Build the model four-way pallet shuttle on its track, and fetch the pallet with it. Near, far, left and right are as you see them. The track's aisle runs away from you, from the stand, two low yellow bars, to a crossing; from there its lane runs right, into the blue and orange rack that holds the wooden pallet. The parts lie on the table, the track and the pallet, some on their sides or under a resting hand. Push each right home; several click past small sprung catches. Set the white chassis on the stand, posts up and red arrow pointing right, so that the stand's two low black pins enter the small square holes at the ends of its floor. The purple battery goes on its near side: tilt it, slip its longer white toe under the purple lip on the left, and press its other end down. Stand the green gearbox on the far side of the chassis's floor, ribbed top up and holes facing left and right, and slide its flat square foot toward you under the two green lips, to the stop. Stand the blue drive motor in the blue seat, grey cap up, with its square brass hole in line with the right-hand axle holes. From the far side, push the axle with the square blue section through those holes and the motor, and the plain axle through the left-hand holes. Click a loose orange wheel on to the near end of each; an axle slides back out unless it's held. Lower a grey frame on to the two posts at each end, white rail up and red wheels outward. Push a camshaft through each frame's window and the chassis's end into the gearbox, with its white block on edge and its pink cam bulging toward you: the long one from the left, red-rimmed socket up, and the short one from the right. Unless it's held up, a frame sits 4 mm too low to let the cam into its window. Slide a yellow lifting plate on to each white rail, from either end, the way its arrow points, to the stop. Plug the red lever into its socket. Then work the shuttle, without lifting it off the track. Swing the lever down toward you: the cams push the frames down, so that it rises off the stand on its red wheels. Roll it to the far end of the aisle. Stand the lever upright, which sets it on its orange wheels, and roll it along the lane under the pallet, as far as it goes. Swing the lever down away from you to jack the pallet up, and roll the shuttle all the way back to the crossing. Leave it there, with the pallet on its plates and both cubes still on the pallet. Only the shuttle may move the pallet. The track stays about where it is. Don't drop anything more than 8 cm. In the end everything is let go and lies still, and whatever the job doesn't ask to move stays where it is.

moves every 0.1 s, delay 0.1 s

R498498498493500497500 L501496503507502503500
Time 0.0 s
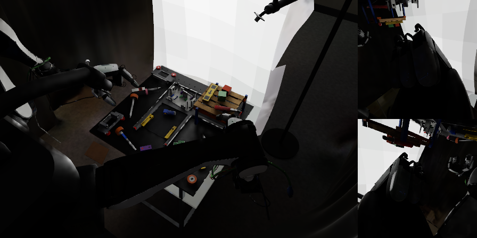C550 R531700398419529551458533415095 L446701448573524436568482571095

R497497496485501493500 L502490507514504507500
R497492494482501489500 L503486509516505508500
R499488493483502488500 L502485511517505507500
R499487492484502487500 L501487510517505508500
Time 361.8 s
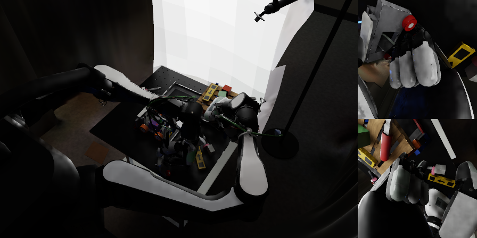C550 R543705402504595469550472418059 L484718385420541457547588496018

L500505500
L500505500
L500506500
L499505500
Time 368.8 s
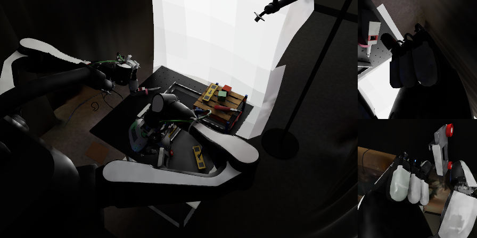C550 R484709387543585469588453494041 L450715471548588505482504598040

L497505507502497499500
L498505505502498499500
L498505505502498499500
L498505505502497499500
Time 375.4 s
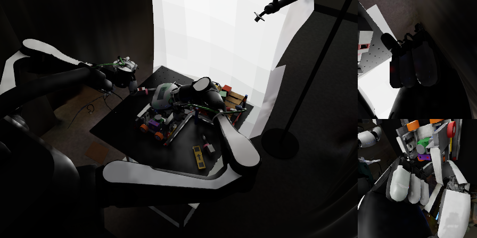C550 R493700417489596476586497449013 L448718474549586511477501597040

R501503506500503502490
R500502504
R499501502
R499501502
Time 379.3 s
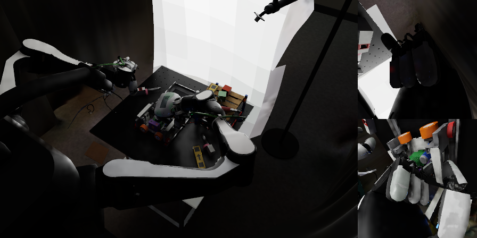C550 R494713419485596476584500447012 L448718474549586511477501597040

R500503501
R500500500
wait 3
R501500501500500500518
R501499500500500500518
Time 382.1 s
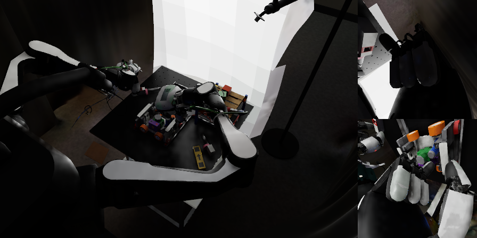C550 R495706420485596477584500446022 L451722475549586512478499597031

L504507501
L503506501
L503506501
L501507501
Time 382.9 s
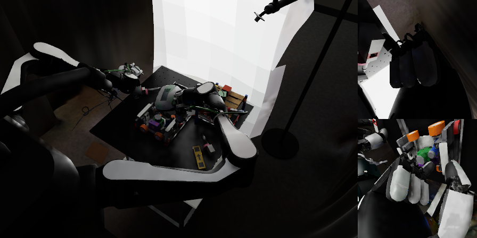C550 R495706420485596477584500446022 L452726476549586512478499597031

hold
L500500501500500500471
L500500500500500500471
L500500500500500500483
L500500500500500500486
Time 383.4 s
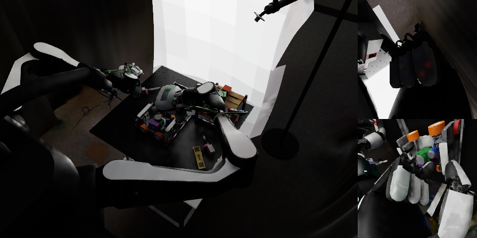C550 R495706420485596477584500446022 L452726476549586512478499597017

L500500500500500500486
L500500500500500500486
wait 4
L500487500
L500475500
L500479501
L500490502
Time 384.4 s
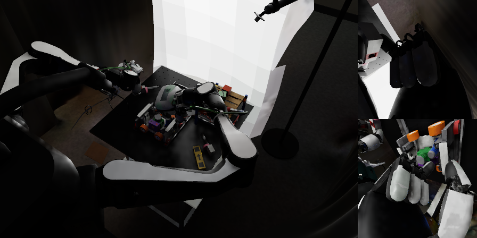C550 R495706420485596477584500446022 L453720476549586512478499598017

hold
hold
hold
hold
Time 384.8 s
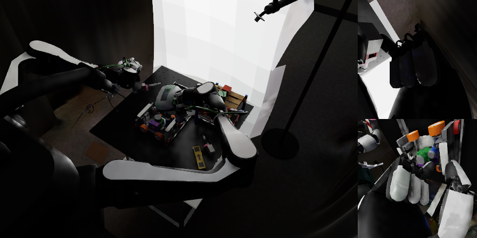C550 R495706420485596477584500446022 L453720476549586512478499597017

L496485495501506495490
L494469491503513491490
L488466490505516491490
L484470491506516492490
L482482487504518495490
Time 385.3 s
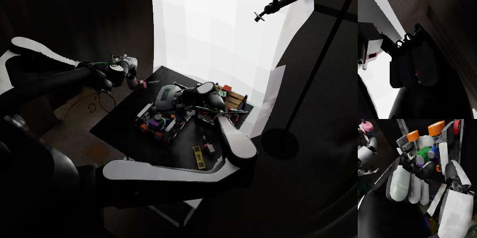C550 R495706420485596477584500446022 L451709472560580505498496600017

L481490485504519498490
L480495484503519500490
L480497484503519501490
L481498484503519503490
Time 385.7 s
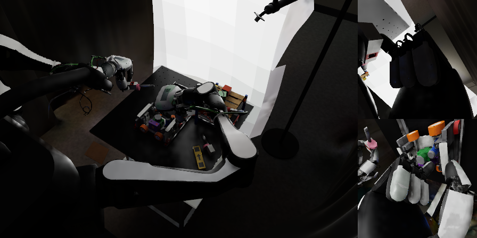C550 R495706420485596477584500446022 L446707465562578492524491597017

L481500483502519504490
L484507483500518505490
L485513485500516507490
L490512490500510506490
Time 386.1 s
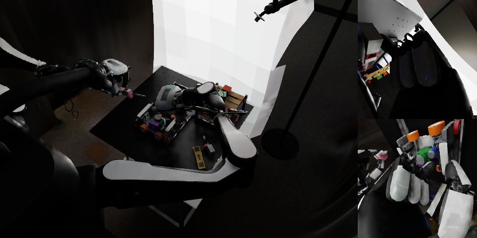C550 R495706420485596477584500446022 L440709458553582478547493588017

L496512493499506505490
L500512494498505504490
L501511494498505503490
L501510496499503502490
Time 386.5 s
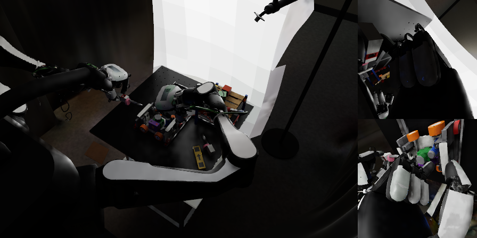C550 R495706420485596477584500446022 L439714455546584472555497584017

L501509497500502502490
L501508498500502502490
L501507498499503502490
L501507498499503502490
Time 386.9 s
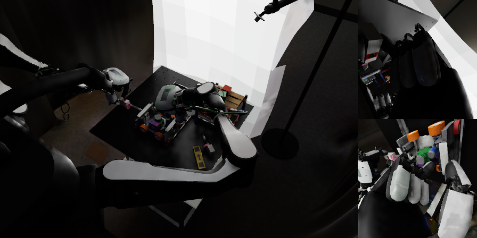C550 R495706420485596477584500446022 L439717454543585470557500582017

L500506499
L500503499
hold
hold
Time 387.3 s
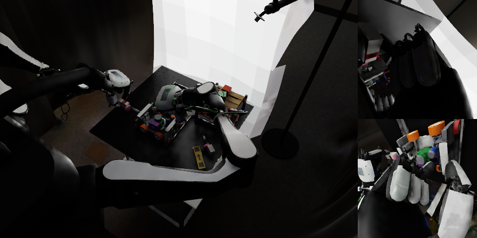C550 R495706420485596477584500446022 L439718453541586469559501581017

hold
L503501499
L505501498
L507502496501500500490
L508501496
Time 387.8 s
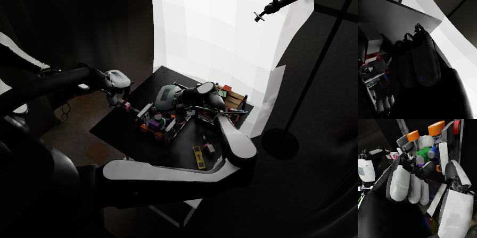C550 R495706420485596477584500446022 L440719453541586470558500581017

L506501496
L504500497
L502500498
hold
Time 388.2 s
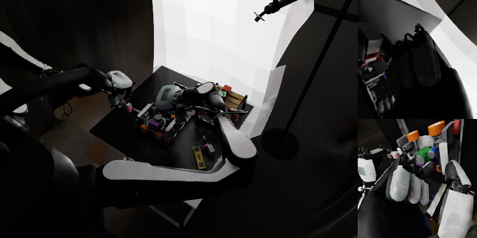C550 R495706420485596477584500446022 L441719453541586471558500581017

hold
L503499497
L505498495501499499490
L506498495
L507499494
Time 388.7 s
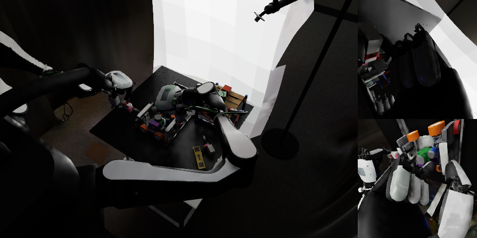C550 R495706420485596476584500446022 L442719452542586472558498582017

L507500495
L507500495
L507500495
L507500495
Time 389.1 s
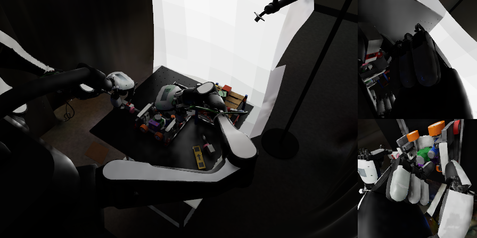C550 R495706420485596476584500446022 L444718450542587472558498582017

L507500495
L507500494
L508500494
L507500495
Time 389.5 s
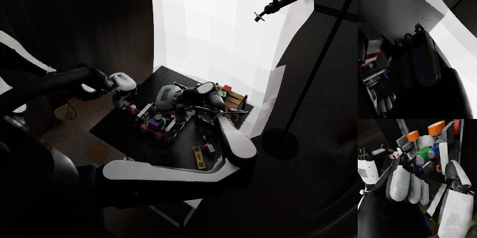C550 R495706420485596476584500446022 L446718449541587473557498582017

L509500493498501499490
L510499493498502498490
L508499494
L508499494
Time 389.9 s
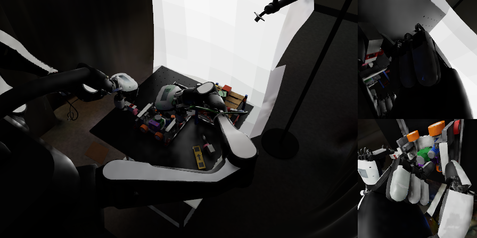C550 R495706420485596476584500446022 L447718448542587472558499582017

L510499493
L510500492
L510500493500501499490
L509499493
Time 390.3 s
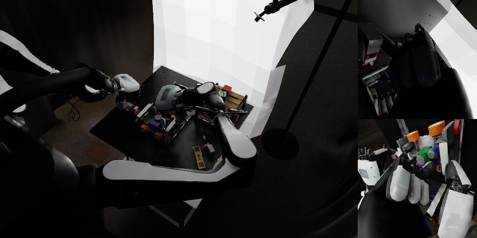C550 R495706420485596476584500446022 L450718447542586472558498581017

L508499493
L508500493
L509500493
L508499493
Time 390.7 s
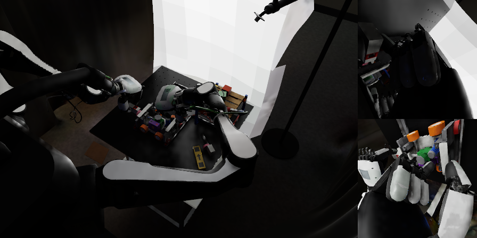C550 R495706420485596476584500446022 L452718445542587473558498581017

L508499493
L509499493
L509499493
L508500493
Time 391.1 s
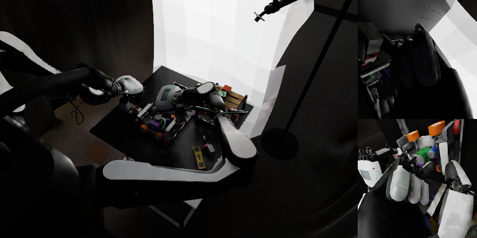C550 R495706420485596476584500446022 L453718445541587474557498582017

L500500500500500500490
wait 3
L503500497
L506500495
L506500495500499500490
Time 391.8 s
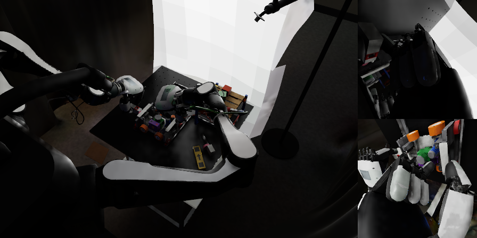C550 R495706420485596476584500446022 L453718445541588474556498582017

L508500493
L510500492498501498490
L511500492498502497490
L510500492498502497490
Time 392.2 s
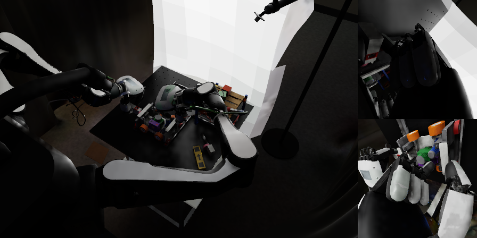C550 R495706420485596476584500446022 L454719444541588475555498584017

L508499493
L505499496
L504499496
L504499496
L504499496
L504499496
L504499496
L504499496
L504499496
L504500497
L504500497
L504500497
L503500497
L504500497
L503500497
L504500497
L503500497
L504500497
L504500497
L503500497
L503500497
L504500497
L503500497
L503500497
L503499497504501497490
L503499496509500494490
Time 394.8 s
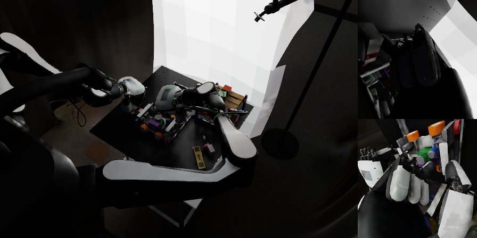C550 R495706420485596476584500446022 L455719444543587476555496583017

L502499496512500493490
L501500496512500493490
L502500496512500493490
L502500496513500493490
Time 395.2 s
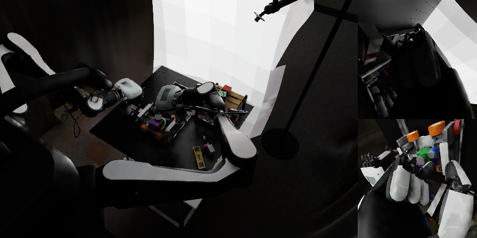C550 R495706420485596476584500446022 L454718444551585491552477582017

L503500496512501493490
L503501496511501493490
L503501496509501493490
L503501496508501494490
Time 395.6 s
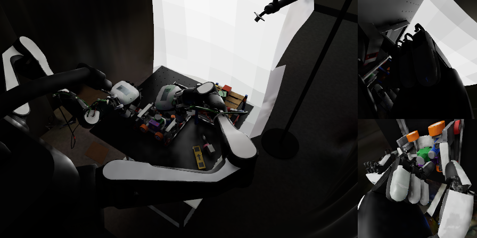C550 R495706420485596476584500446022 L454718443559581504549461578017

L504501496507501495490
L504501496506502496490
L504501496502502498490
L504501496
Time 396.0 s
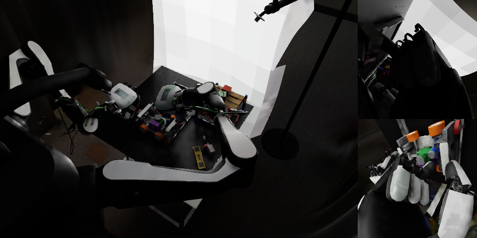C550 R495706420485596476584500446022 L454718443563577510547453575017

L504501497495502502490
L504501497492502504490
L504500497490502506490
L504500496489502506490
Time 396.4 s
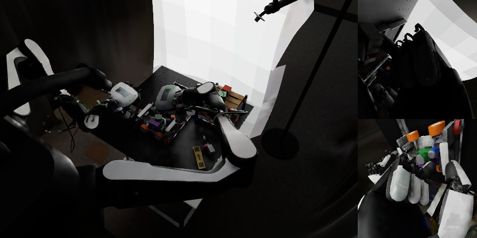C550 R495706420485596476584500446022 L454718444558581503549462579017

L504499496488502507490
L504499496488502507490
L505499496488502506490
L505499496488502506490
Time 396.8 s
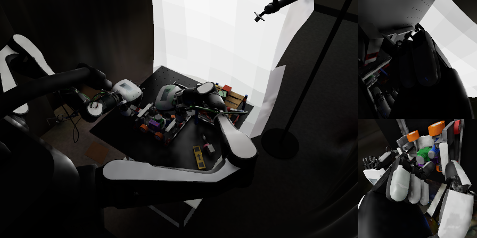C550 R495706420485596476584500446022 L454718443549587490552480583017

L505500496487502506490
L505500496487502506490
L505500496491502503490
L505500496496501500490
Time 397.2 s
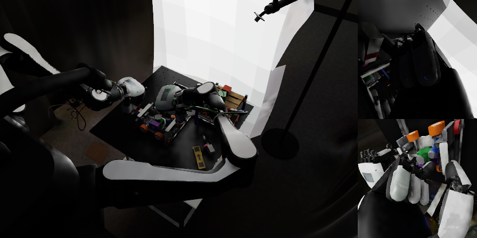C550 R495706420485596476584500446022 L455718444541589478554496584017

L504501496
L504500496
L504500496
L504500496
L504500496
L504500496
L504500496
L504500496
L503500496505501496490
L503501496511501493490
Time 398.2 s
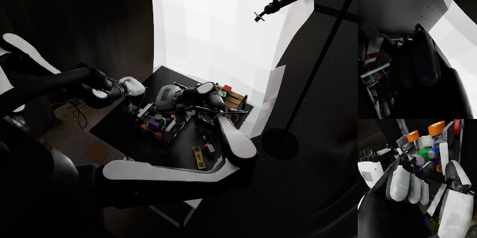C550 R495706420485596476584500446022 L455718444543588480553494585017

L502501495514501492490
L502501495514501492490
L502501495514502492490
L503501495514502491490
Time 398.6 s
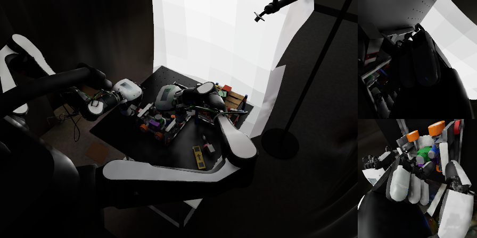C550 R495706420485596476584500446022 L454718444553585496550472582017

L503501495512502492490
L503501496510501494490
L503501496509501495490
L503501496507502495490
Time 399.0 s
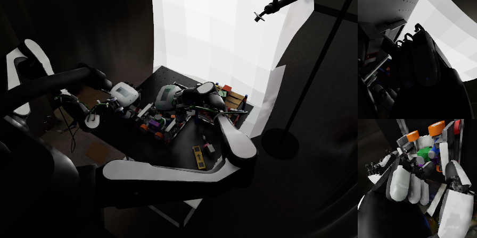C550 R495706420485596476584500446022 L454718443560579509547456577017

L503501496507502495490
L503501496507502495490
L503501496507502495490
L502500497507501496490
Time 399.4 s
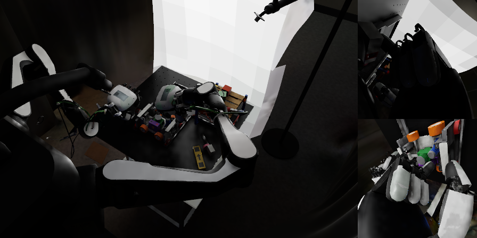C550 R495706420485596476584500446022 L455718443565574515544447572017

L502500497507501496490
L503500497503503498490
L502500498502503499490
L502500497
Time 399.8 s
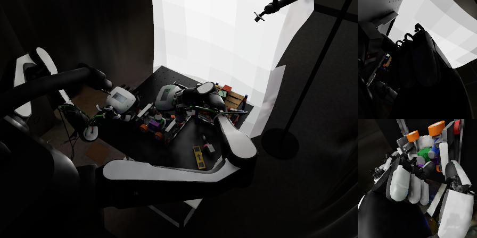C550 R495706420485596476584500446022 L455718443567572518543443570017

L502500497
L502500497
L502500497
L502500497
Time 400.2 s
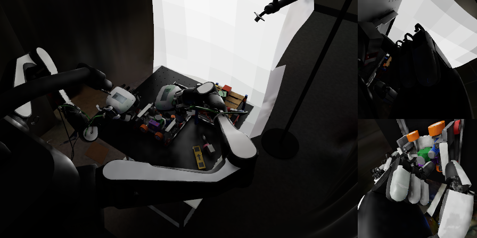C550 R495706420485596476584500446022 L455718443567572518543442569017

L502500497
L502500497
L502500498
L502500498
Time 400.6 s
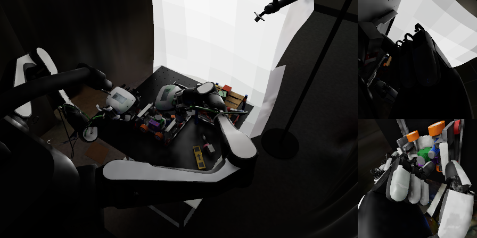C550 R495706420485596476584500446022 L455718443567572518544442569017

L501501498499501500490
L500501498498501501490
L500501498
L500501498498500501490
L500502498498500501490
L500502498498501501490
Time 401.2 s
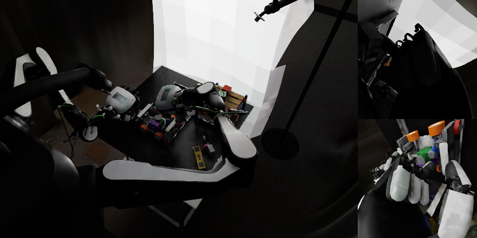C550 R495706420485596476584500446022 L455719443567572517544443569017

L500502498
L500502498
L500502498
L500502498
